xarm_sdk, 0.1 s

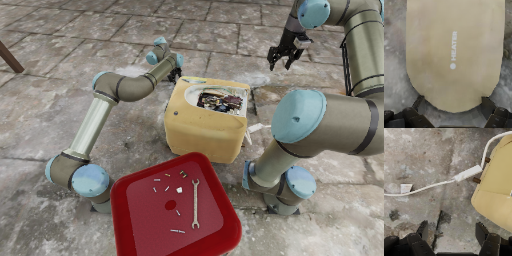R 451 -377 399, -1 0 -100, -17 99 0, 70. L 838 119 17, -13 -35 -93, -92 38 -1, 80. Camera -271 1 888, 61 1 -79, 1 -100 -1
right.set_servo_cartesian([450.7, -377.0, 399.2, 179.8, -0.4, -170.4])
right.set_gripper_position(682)
left.set_servo_cartesian([838.0, 118.8, 16.6, -179.2, -22.0, -112.9])
left.set_gripper_position(781)

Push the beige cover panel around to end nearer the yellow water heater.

right.set_servo_cartesian([450.6, -376.7, 399.2, 179.8, -0.4, -170.4])
right.set_gripper_position(681)
left.set_servo_cartesian([833.8, 103.9, 14.4, -179.5, -23.1, -113.0])
